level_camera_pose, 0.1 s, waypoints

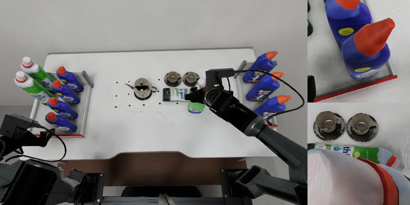R 167 631 333, -3 76 64, 100 0 5, 65. L -444 658 199, 19 77 61, 95 0 -30, 93. Camera 862, -3 91 41, 100 3 0
R542658333497576564600500505065 L389665300519577561595500470093

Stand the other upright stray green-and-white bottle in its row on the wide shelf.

R535658330487577562598499522025 L389664300519577561595500470093
